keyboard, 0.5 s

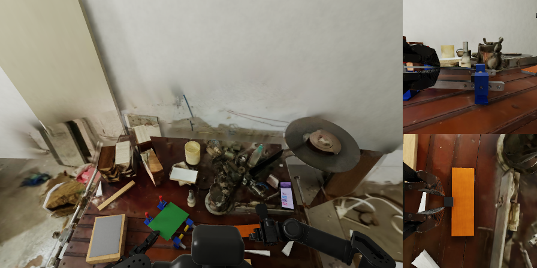R 294 1157 334, -2 98 20, 100 0 7, 25. L -216 1134 348, 54 24 81, -13 97 -20, 5. Camera 1226, 1 74 68, 100 -1 0

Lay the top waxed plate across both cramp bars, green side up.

L> a2 f29 s4 z11
